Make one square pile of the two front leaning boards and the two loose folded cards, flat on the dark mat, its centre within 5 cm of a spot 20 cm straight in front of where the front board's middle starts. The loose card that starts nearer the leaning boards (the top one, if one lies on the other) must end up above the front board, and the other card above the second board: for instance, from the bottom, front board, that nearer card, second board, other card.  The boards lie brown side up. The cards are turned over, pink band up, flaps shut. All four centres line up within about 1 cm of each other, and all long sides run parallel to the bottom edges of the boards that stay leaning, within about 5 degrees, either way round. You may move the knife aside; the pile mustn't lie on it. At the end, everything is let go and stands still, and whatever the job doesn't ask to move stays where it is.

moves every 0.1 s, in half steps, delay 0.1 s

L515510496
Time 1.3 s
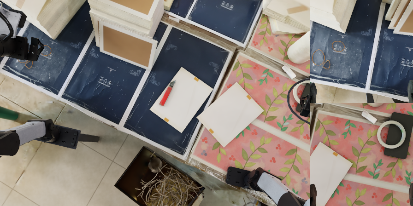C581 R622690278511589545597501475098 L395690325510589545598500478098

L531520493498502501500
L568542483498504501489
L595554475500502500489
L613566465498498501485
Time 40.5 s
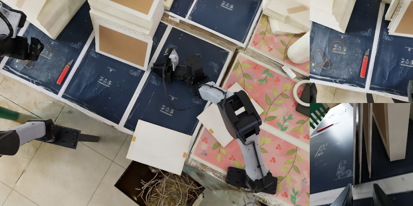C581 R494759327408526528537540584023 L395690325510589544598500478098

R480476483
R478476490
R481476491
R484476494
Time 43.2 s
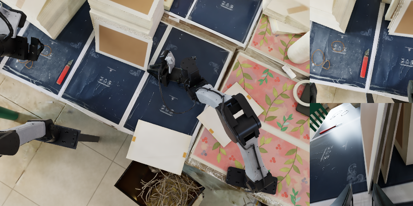C581 R490756325408527529538542582022 L395690325510589544598500478098

R496498516
R491500513
R487502512
R481502512
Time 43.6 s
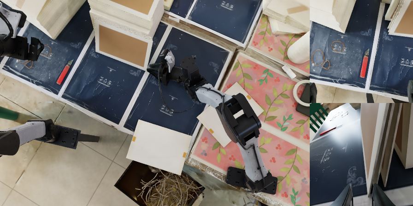C581 R490755326408526529538541583022 L395690325510589544598500478098

R480506510
R477512507
R473516501
R469520501
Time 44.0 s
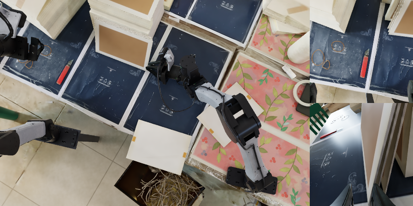C581 R488753327408525530538540583022 L395690325510589544598500478098

R468524499
R475526501
R484534501
R490538503
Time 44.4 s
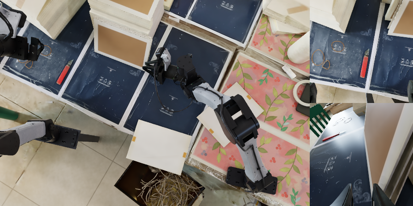C581 R485751326408524530537539584022 L395690325510589544598500478098

R490538503
R490538503
R490538503
R494532500
R496520499
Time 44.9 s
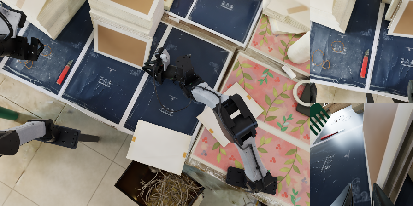C581 R485754327408525529537540584022 L395690325510589544598500478098

R501508502
R501500504
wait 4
R506500500
R510500499
R521500494
R530502489
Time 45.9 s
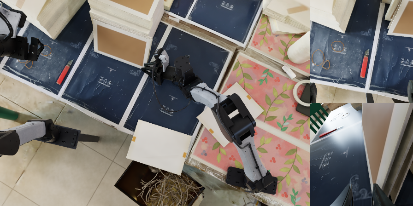C581 R484756326408526529538541583022 L395690325510589544598500478098

R535502490
R539492499
R533480505
R526476503
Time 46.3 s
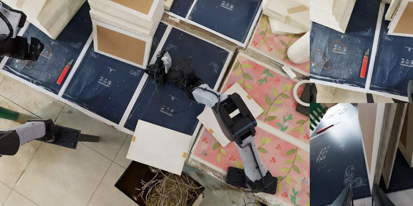C581 R487759326409527530539542582022 L395690325510589544598500478098

R523476500
R515476496504496501500
R511476495504496501500
R503476495504496501500
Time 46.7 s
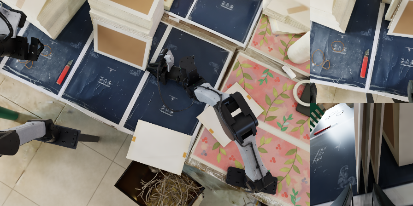C581 R489759328409527531540542581022 L395690325510589544598500478098

R499476496504496501500
R495474497505496503500
R491474498507496502500
R494474500507496502500
R496476501505496503500
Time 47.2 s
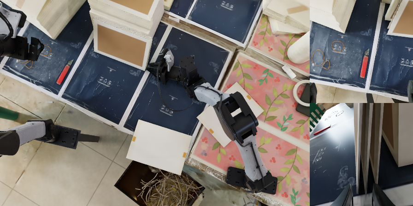C581 R489758328409527531540542581022 L395690325510589544598500478098

R498480499
R498482499
R498482499
R497482497
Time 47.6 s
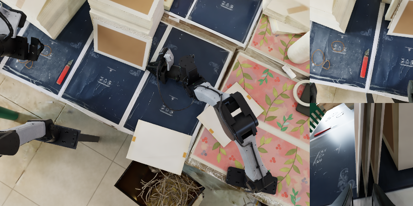C581 R489758328409527531540542582022 L395690325510589544598500478098

R499484496
R499484496
R499486498
R499486498
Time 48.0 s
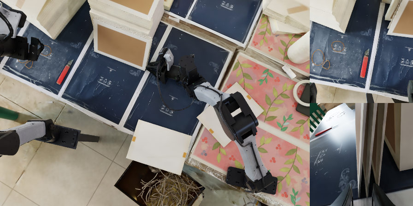C581 R489758328408526530539542582022 L395690325510589544598500478098

R500486500
R500486500
R498488501
R500488500
R501488502
R501490502
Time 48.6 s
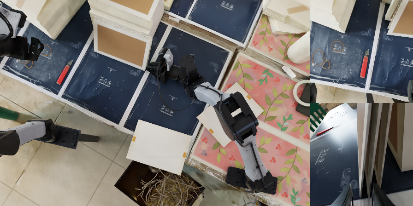C581 R489757328408526530538541583022 L395690325510589544598500478098

R500496500
hold
hold
hold
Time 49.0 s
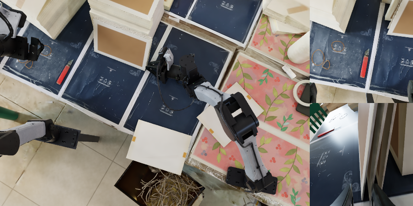C581 R489756328408525530538541583022 L395690325510589544598500478098

R499502498
R499502496
R500502494
R499502490
R497504490
R496506493
R492508494
R488508495
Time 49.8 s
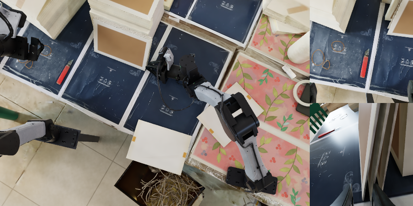C581 R489755328408525530538541583022 L395690325510589544598500478098

R483506499
R481506499
R478506502
R478508504
R478514502
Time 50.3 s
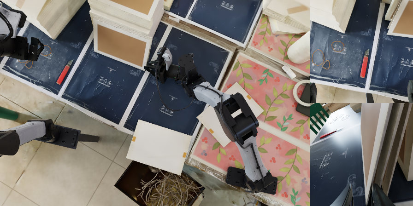C581 R486753328407524529537540584022 L395690325510589544598500478098

R477520500
R481524499
R485530500495504497500
R490534501494504495500
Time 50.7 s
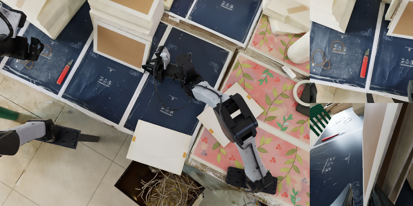C581 R484751328407523529536539585022 L395690325510589544598500478098

R492534500494504495500
R494532500495502497500
R492530500
R494532500495502497500
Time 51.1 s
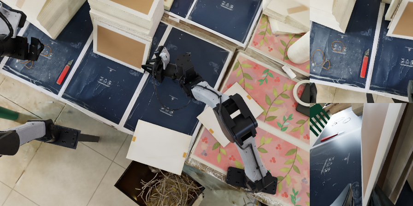C581 R484752328408524530537539584022 L395690325510589544598500478098

R497532497495502497500
R499524498495502497500
R502512499
R502504501
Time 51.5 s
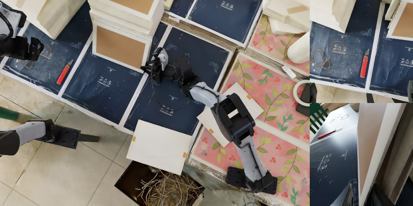C581 R483755328408526530538540583022 L395690325510589544598500478098

hold
hold
R502502499498500501477
R502502499498500501477
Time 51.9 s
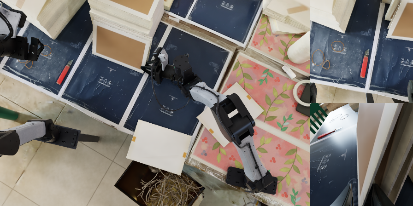C581 R483755328408526530538540583005 L395690325510589544598500478098

R502502499500500500495
R507510502
R507508502
R507508502
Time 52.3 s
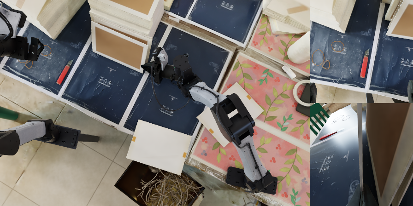C581 R483754327408525529537541583002 L395690325510589544598500478098

R504500499
R502492493
R498474486498500499499
R498454478
R493440462486502502499
R486426452479502506499
R479420442468502511499
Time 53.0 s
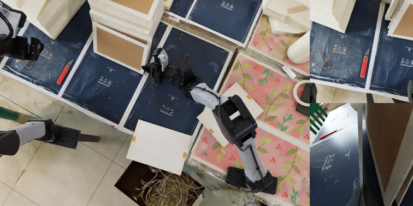C581 R483752325409529530541545579002 L395690325510589544598500478098

R475416434461502515499
R472416431457502519499
R472412431456502521499
R472416431454502522499
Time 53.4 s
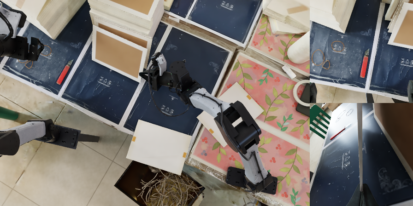C581 R480749315409533526541563566002 L395690325510589544598500478098

R474420431454504522499
R472430425454504522499
R471438421454504522499
R468446420455504523499
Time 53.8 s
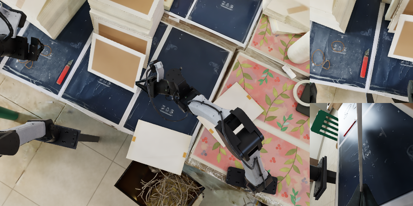C581 R477747304408534520539580546002 L395690325510589544598500478098

R468448420455504523499
R471452421452506522499
R470454419452506522499
R472460423454504520499
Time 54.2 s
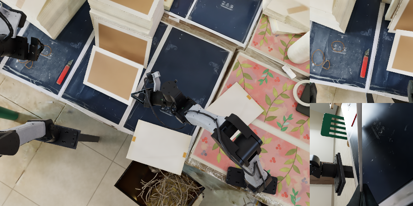C581 R473748292407532517535591524002 L395690325510589544598500478098

R476462430457504519499
R480464439465502516499
R487464456475500514499
R488464460481498512499
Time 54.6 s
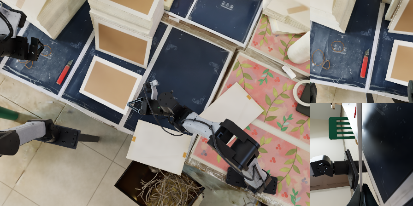C581 R470748285406529515531595507002 L395690325510589544598500478098

R488466460482498511499
R488468458484496509499
R487468456486494508499
R490468459486494508499
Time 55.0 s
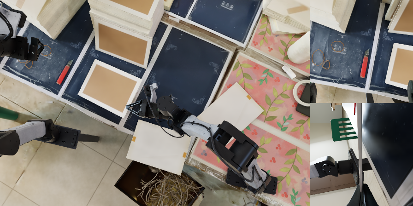C581 R469748282405528515528596498002 L395690325510589544598500478098

R490470459488494510499
R490472457488494510499
R490474459488494508499
R492472467492494507499
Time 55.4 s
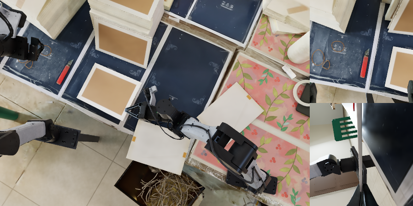C581 R468748279405528514527596491002 L395690325510589544598500478098

R495472474495494506499
R495472476498494507499
R495472476500494506499
R495472476500492506499
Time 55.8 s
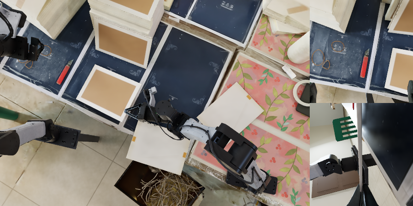C581 R467748278405527514526596489002 L395690325510589544598500478098

R496472480499494504499
R496472487501494504499
R497474497502496506499
R499478502504498505499
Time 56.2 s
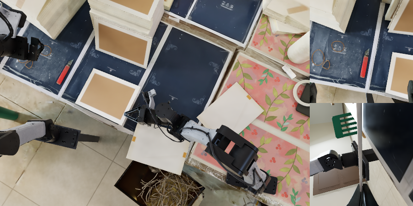C581 R467747275404527511526596489002 L395690325510589544598500478098

R499488504
R500490506
R500490506
R500492506
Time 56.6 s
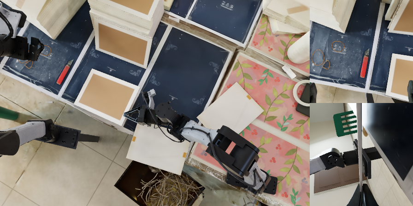C581 R467746275404526510525596489002 L395690325510589544598500478098

R500494506
R499496504
R499498504
R499498502
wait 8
R499502502500500500509
R499506502
R499514502500496500500
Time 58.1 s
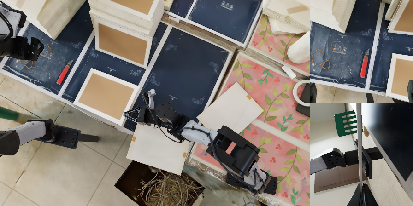C581 R467745275404525510524596490002 L395690325510589544598500478098

R497526503498494501500
R499540502496492495500
R503560503492492488500
R508578500487494477500
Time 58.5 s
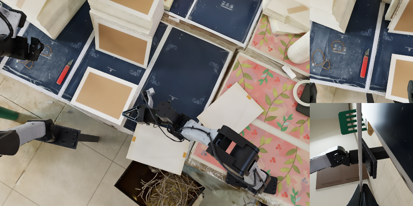C581 R466743276403523509522597492002 L395690325510589544598500478098

R512586497483496470500
R507568496487498477500
R508560498490498478500
R511568495486498475500
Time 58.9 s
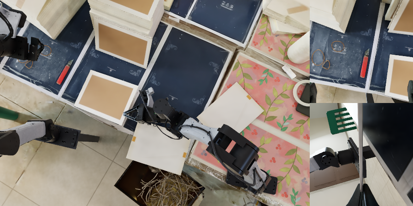C581 R466748276406533506532594488003 L395690325510589544598500478098

R513570494486500475500
R513562494488500481509
R513564494488500479500
R515568494487502477500
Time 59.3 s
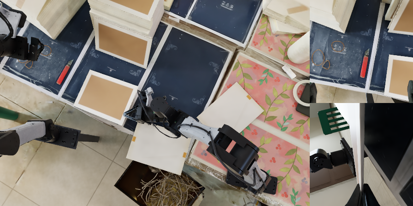C581 R467751275408540504539591486004 L395690325510589544598500478098

R513566494487502477500
R513568494486502475500
R513564494488502479500
R513558496491502484509
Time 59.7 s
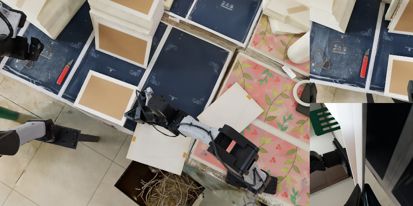C581 R467753275411545502544588484005 L395690325510589544598500478098

R513558496492502486500
R513558496492502486500
R513558494492502486500
R513558494490502486500
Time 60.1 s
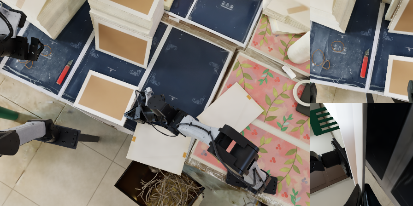C581 R467754275411546502545588484005 L395690325510589544598500478098

R512554497492502488500
R510544497493502490500
R508526498496502493500
R504512499497502497509
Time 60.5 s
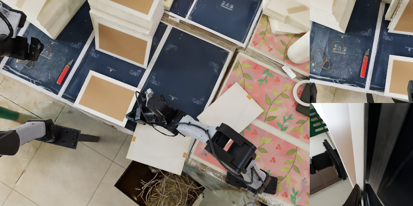C581 R468759274413550501549585481007 L395690325510589544598500478098

R502508499
R502506501
hold
hold
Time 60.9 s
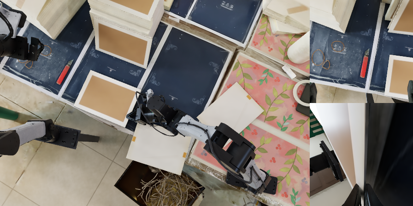C581 R469761274414551501550584480007 L395690325510589544598500478098

hold
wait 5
R499498498500500500514
R499498498500500500510
R499496498
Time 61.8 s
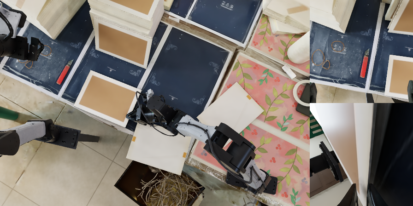C581 R469761274414551501550584479019 L395690325510589544598500478098

R499496498
R499496498
R499496498
R500496500
R504496499
R508494500
R522494498
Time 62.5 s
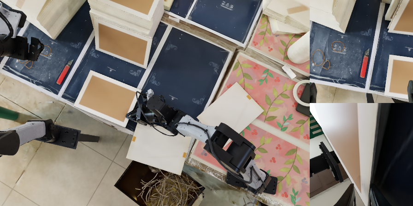C581 R469761274414552501550584479018 L395690325510589544598500478098

R533490499
R546468499
R555454497
R560432493506498505500
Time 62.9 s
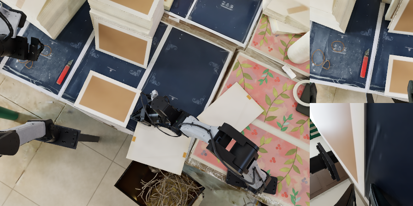C581 R476762274416554502552582476017 L395690325510589544598500478098

R561412489506496507500
R539422485516492506500
R519440480526488503500
R511460459548480492515
